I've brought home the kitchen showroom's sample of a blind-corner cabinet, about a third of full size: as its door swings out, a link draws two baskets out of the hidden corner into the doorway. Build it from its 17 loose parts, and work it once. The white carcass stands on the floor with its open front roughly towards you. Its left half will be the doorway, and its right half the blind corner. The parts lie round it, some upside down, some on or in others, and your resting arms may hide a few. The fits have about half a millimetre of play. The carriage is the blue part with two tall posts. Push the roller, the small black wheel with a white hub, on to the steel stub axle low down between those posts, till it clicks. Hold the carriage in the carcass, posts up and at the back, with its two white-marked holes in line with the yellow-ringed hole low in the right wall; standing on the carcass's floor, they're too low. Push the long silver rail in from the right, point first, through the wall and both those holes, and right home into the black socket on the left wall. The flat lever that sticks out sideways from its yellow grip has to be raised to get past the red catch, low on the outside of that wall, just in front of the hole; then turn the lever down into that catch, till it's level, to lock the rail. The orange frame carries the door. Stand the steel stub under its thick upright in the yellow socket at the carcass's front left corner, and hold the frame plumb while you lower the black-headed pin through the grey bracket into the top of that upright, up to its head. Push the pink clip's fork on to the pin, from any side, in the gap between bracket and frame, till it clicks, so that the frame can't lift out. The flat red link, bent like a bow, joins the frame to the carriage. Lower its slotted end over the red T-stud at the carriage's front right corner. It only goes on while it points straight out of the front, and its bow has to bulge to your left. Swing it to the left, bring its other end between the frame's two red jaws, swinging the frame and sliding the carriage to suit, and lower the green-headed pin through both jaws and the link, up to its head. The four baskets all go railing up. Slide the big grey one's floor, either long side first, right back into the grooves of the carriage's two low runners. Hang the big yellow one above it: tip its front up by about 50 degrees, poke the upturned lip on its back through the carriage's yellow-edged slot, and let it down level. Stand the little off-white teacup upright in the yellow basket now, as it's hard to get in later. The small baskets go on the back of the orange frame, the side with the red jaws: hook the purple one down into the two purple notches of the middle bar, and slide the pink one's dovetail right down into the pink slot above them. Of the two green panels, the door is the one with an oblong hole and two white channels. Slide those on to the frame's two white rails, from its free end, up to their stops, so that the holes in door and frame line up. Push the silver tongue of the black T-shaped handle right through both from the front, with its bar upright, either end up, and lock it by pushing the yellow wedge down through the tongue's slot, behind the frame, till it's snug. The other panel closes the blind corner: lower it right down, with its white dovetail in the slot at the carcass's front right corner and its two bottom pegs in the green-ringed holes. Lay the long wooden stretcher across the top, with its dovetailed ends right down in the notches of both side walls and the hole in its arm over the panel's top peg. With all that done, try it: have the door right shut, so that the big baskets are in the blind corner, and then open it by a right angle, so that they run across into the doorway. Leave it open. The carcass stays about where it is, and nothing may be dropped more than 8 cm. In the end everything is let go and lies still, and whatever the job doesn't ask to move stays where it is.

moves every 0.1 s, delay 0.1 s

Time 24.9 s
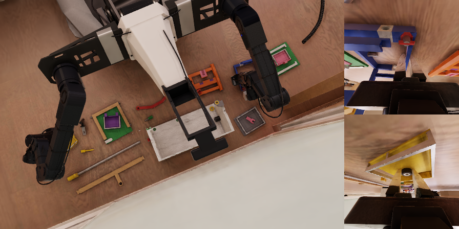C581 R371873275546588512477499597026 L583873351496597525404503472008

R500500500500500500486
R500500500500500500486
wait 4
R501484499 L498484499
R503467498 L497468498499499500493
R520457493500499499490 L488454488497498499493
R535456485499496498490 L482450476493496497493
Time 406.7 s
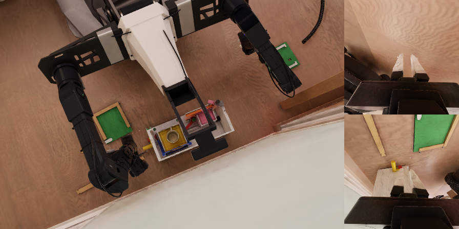C581 R456839267501597522468479592013 L580852388475593528543537417017

L525500531495496499500
L514499524498496500500
L516499514497496498500
L522499506494498497500
L533499506493498495500
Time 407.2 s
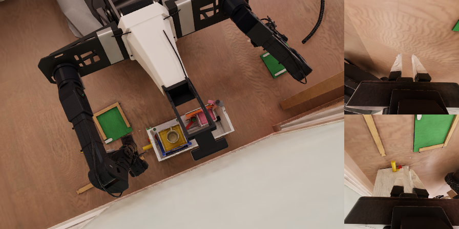C581 R456839267501597522468479592013 L592853396479596519545527415021

L521499505496498497500
L521500501496499497505
L525500497494499497505
L534501495493499495500
L525500497496499496500
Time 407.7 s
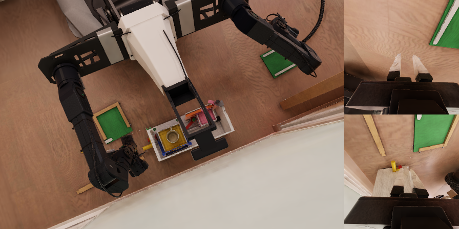C581 R456839267501597522468479592013 L606853396487599509548514413025

L522503494496499497500
L525506491496499497500
L531507490495500496500
L522505492496500497500
L515508492
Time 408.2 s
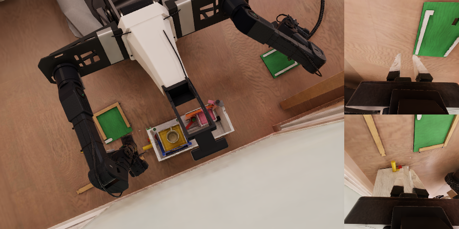C581 R456839267501597522468479592013 L621854393496600502547504412025

L510510491499499500500
L509510489
L506509491499499501500
L502508493499499501500
L501507494
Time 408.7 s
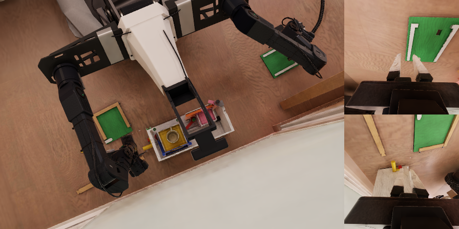C581 R456839267501597522468479592013 L629857389501600501548500412025

L498506495
L498506495
L498506496499499502500
L498506496
L497506497
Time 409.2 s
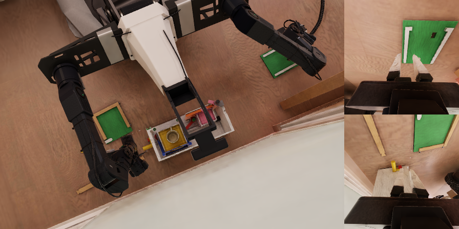C581 R456839267501597522468479592013 L632859387502600500547499412025

L495504499
L493503500
L493502500
L493502500
L493502501
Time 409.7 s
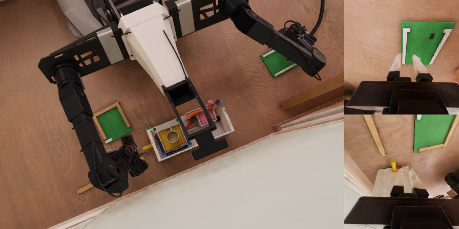C581 R456839267501597522468479592013 L633860387502600500547499412025

L494502500
L496502500
L497501500
hold
hold
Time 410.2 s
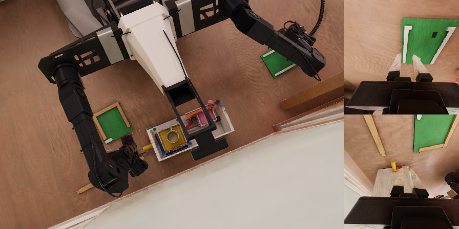C581 R456839267501597522468479592013 L631860387500600500548500412025

hold
L498509502
L497517503
L496520503
L496517504501499500500
L498513504
L499509502
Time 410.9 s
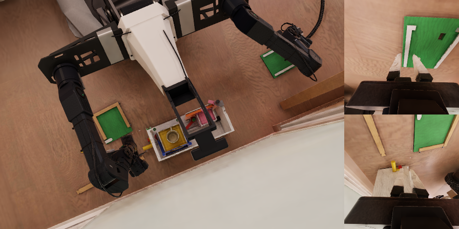C581 R456839267501597522468479592013 L630867387500600500549500413025

L500508501
L500507501
L500508501
L500508502
L500508501
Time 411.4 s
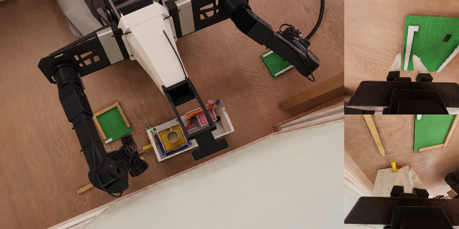C581 R456839267501597522468479592013 L630870387500600500549500413025

L500505501
L499503501
L500501502500500500475
L500501502500500500475
L501500501501500500487
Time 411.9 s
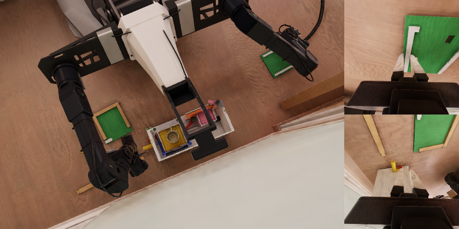C581 R456839267501597522468479592013 L630872387500600500549500413012

L501500501501500500491
L500500501500500500491
L500500501500500500491
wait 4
R499489492500492499500 L499483502
R499478484501484497500 L498465503500501500491
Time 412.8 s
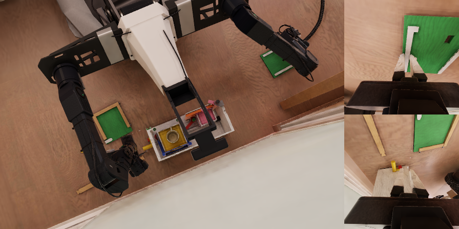C581 R456839267501597523466479591013 L629871387499600500549500413010

R502475482499485497500 L488460504499503501491
R504479484498489497500 L485464501497505501491
R503482492499489498500 L474471501497506503491
R503487494499492498500 L479479503498503503491
R504487495499492498500 L478481502498503503491
